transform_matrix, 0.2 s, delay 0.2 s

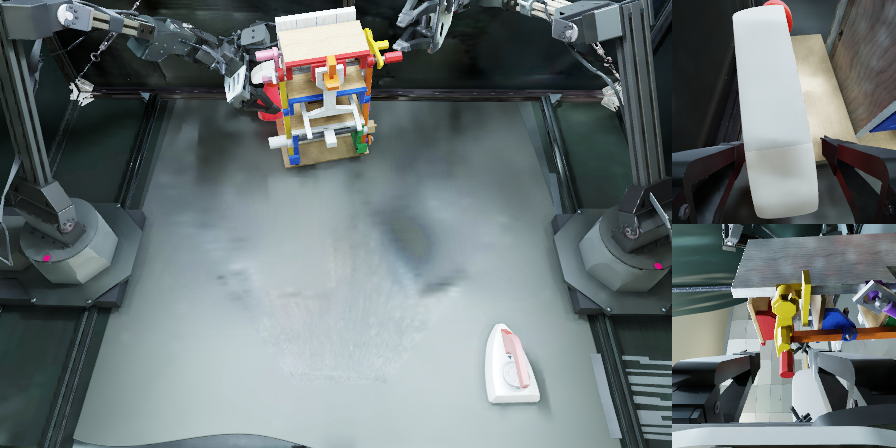R 327 -91 244, -68 73 3, -5 -1 -100, 39. L 366 154 56, 6 -71 -70, -99 -10 2, 60. Camera -428 0 810, 54 2 -84, 2 -100 -1
right matrix: 0.728 -0.047 -0.684 0.327 0.685 -0.005 0.729 -0.091 -0.038 -0.999 0.028 0.244; gripper: 0.039
left matrix: 0.085 -0.995 0.059 0.366 -0.699 -0.102 -0.708 0.154 0.710 0.018 -0.704 0.056; gripper: 0.060

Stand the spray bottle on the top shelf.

left matrix: 0.079 -0.995 0.063 0.366 -0.699 -0.100 -0.708 0.154 0.711 0.012 -0.703 0.056; gripper: 0.020
